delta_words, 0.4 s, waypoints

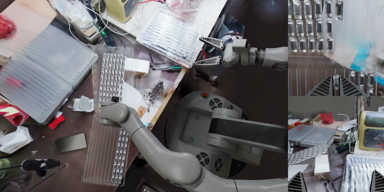R 242 926 420, -90 36 26, 29 4 96, 118. L -147 1118 121, -5 100 1, 99 6 -11, 9. Camera 1153, 0 97 22, 100 0 0

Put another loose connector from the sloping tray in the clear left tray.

L right 13 up 33 away 74 tipaway 9 cw 2 tipright 2 open 8
